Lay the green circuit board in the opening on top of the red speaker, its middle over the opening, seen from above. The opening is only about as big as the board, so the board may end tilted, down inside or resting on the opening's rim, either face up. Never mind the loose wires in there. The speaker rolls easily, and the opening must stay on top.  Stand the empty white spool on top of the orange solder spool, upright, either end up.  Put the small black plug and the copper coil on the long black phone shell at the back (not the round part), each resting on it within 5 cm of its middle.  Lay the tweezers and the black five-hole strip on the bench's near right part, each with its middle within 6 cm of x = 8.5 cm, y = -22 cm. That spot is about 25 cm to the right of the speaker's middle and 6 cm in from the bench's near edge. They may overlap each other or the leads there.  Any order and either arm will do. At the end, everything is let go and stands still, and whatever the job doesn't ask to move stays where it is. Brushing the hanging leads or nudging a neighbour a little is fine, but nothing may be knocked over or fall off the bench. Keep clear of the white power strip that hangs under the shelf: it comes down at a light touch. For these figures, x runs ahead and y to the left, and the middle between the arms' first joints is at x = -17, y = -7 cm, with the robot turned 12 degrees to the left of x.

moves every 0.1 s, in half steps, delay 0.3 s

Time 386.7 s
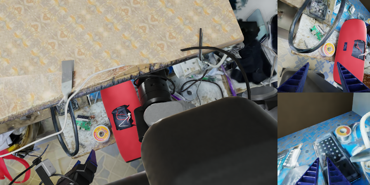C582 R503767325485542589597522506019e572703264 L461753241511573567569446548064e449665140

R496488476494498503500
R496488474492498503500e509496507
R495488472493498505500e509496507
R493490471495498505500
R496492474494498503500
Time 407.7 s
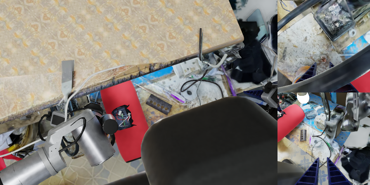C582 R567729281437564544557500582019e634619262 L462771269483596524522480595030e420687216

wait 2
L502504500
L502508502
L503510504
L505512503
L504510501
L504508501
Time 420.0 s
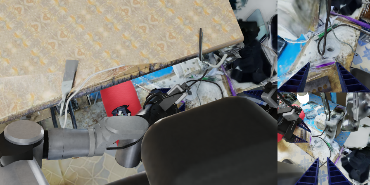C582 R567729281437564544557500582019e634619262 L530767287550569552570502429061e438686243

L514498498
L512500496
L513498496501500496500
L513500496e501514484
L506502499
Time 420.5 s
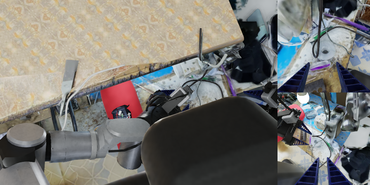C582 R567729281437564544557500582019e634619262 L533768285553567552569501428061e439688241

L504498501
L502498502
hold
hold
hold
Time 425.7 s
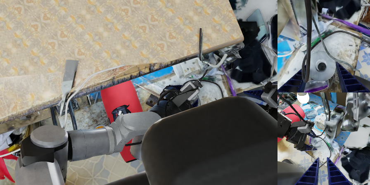C582 R567729281437564544557500582019e634619262 L541776291554566552569500428058e449694241

L498502500500500500490
L498502500500500500490
hold
hold
hold
hold
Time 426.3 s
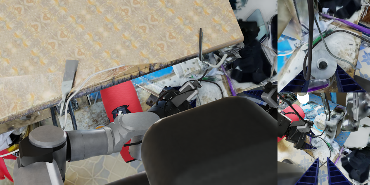C582 R567729281437564544557500582019e634619262 L541776291554566552569500427049e449694241

hold
hold
hold
hold
L500496502
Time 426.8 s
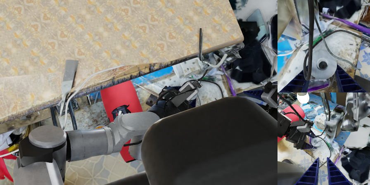C582 R567729281437564544557500582019e634619262 L540776291554566552569501427049e449693241

L503490504
L502482502
L502476500
L499474492
L498474486
L496480476
L495484472
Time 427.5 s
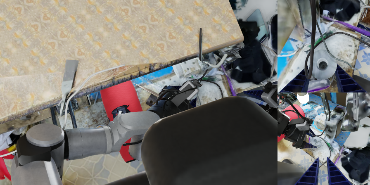C582 R567729281437564544557500582019e634619262 L540773291554566552569500428049e447692241

L496492478
L495494483
L491494485
L491496485
L494496489
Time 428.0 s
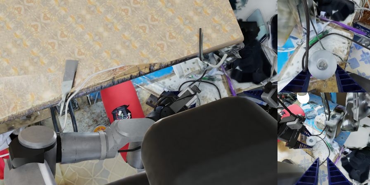C582 R567729281437564544557500582019e634619262 L539769286554566552569500428049e443692240

L494496491
L494496491
L494496491
L496496490
L499498494e496506488
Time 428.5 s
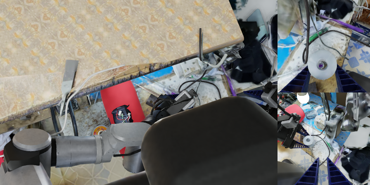C582 R567729281437564544557500582019e634619262 L536768283554566552569501428049e441691238

Le498506490
hold
L500496502
hold
hold
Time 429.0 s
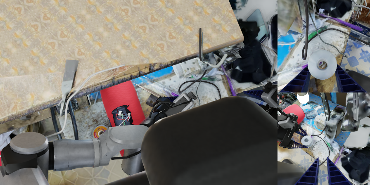C582 R567729281437564544557500582019e634619262 L536768282554566552569501427049e439692237

hold
L486488490
L472478480498500498490
L455464471497500496490
L445452465497502494490
L434442467497498494490
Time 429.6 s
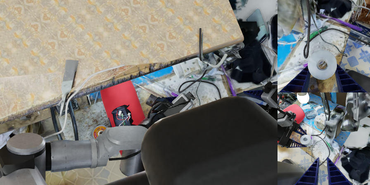C582 R567729281437564544557500582019e634619262 L532766280554566552569500428049e435689235

L430436469497494496490
L424436472500488498490
L420436473502484498490
L428452472502484498490
L437466476502484498490
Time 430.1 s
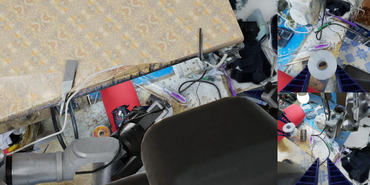C582 R567729281437564544557500582019e634619262 L516754273554566552571497430049e419680228

L450478480500486500490
L446488479500484500490
L439492476502480500490e480478430
L439498474500482500490
L441506473500480500490
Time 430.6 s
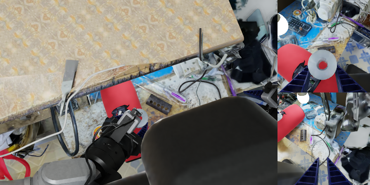C582 R567729281437564544557500582019e634619262 L499744267547564561581497441049e408671213

L435512476500478502490
L441518473498480502490
L446530479498480502490
L448544478496478503490
L454544481497480505490
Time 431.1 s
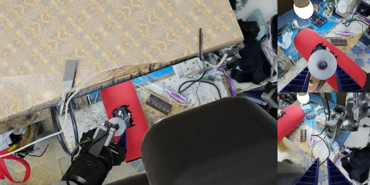C582 R567729281437564544557500582019e634619262 L483744262535564569590499456049e404666198

L473540486498484502490
L485540492500486500490
L487536494500490500490
L489528496500492502490
L493520497
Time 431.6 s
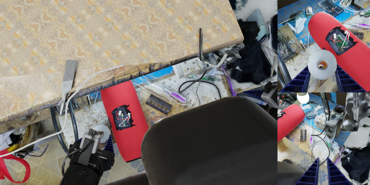C582 R567729281437564544557500582019e634619262 L472754257521565573596500472049e406668191

L498516498500496500490
L498516500500496500490
L498514500
L498512500500496500490
L498512500
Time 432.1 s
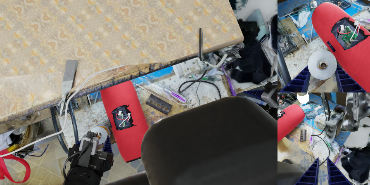C582 R567729281437564544557500582019e634619262 L470760257517565574597501477049e408672190

L500512500500496500490
L498512500
L500506500
hold
hold
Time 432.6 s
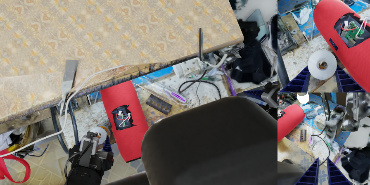C582 R567729281437564544557500582019e634619262 L469763257514565574598501480049e410674190

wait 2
L503506504
L503512506
L503512508
L501510508
L501508508
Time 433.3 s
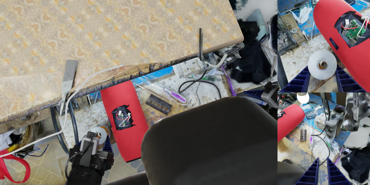C582 R567729281437564544557500582019e634619262 L469764257514565574598501480049e410675190

L501508508
L501506508
L501504508
L501502504500500500514
L501500504500500500508
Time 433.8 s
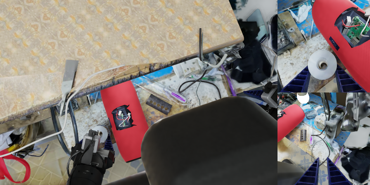C582 R567729281437564544557500582019e634619262 L470767258514565574598501480049e411677191

hold
hold
hold
hold
hold
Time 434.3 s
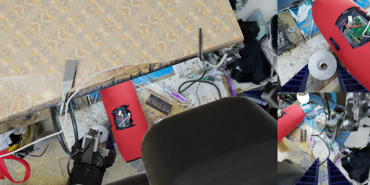C582 R567729281437564544557500582019e634619262 L470767258514566574598501481057e411677191

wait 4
L496488488
L494474479
L490460463
L489452457
L483440450
L481430448
L479424447
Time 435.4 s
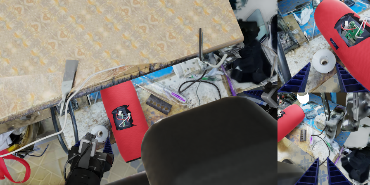C582 R567729281437564544557500582019e634619262 L468760255514565575598502480057e409672188

L479424449
L488456467
L498490486
L501500496
L499502496
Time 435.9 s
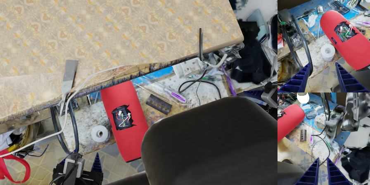C582 R567729281437564544557500582019e634619262 L463742243514565575598502480057e404654182

L499502496
L499502496
L499502496
L499500496
L499500496
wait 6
R496500503e500504500
R489504508500504502500e505516503
R476510514499506506500e507532507
R463516518498510511500e508548509
R455522522498512511500e506562513
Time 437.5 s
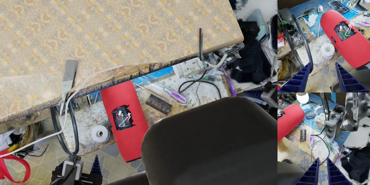C582 R567729282437564544558500582019e634620263 L463742243514565574598501481057e403652181

R444526519496512513500e503572520
R434530515492512513500e496578525
R426532508488510512500e489582528
R417532500486506513500e481582532
R411532491486502511500e471584535
